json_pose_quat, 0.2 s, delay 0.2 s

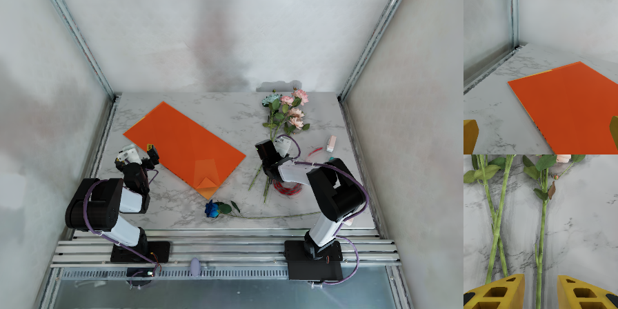R 375 -218 59, 70 -33 -64, -40 -91 3, 23. L 353 353 124, 94 30 -16, 32 -94 13, 93. Camera -162 -8 967, 51 -1 -86, -1 -100 1
{"right": {"position": [0.375, -0.218, 0.059], "rotation": [0.102, 0.887, -0.180, 0.413], "gripper": 0.023}, "left": {"position": [0.353, 0.353, 0.124], "rotation": [0.060, -0.742, -0.166, -0.646], "gripper": 0.093}}

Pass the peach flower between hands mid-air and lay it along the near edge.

{"right": {"position": [0.377, -0.217, 0.059], "rotation": [0.104, 0.875, -0.189, 0.433], "gripper": 0.022}, "left": {"rotation": [0.060, -0.742, -0.166, -0.647]}}
